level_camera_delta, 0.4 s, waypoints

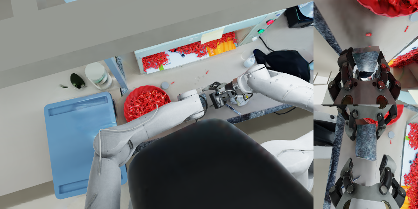R 243 926 201, -68 71 -18, -40 -16 90, 82. L 164 952 170, 15 97 16, -36 -10 93, 67. Camera 1040, 0 98 18, 100 0 0

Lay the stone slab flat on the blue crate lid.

R500500500500500500501 L478478481500521501459
